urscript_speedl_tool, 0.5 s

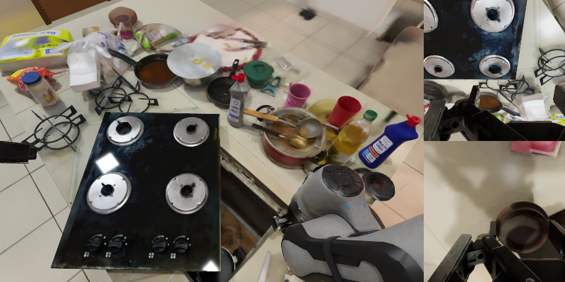R 239 727 165, 1 100 0, -97 1 -24, 64. L -368 369 210, 4 89 46, -100 2 4, 88. Camera 764, 0 84 54, 100 0 0

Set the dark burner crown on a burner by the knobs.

speedl(in_tool([0.002, 0.001, 0.002, 0.00, 0.01, 0.00]), a=5) # right
rq_move(98) # right
speedl(in_tool([0.000, 0.000, 0.000, 0.00, 0.00, 0.00]), a=5) # left
rq_move(0) # left
